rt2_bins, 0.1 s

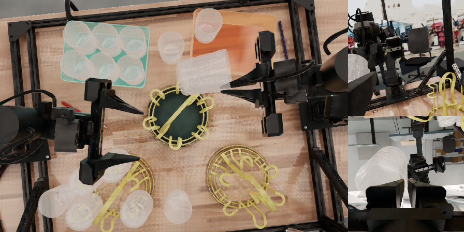R 59 -101 336, 5 98 -20, -100 6 4, 4. L -9 77 358, -24 -97 9, -96 22 -18, 79. Camera 0 9 799, 4 -1 -100, -11 -99 1

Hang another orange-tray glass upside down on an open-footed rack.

0 123 128 134 141 127 129 255 134 120 136 117 134 132 0
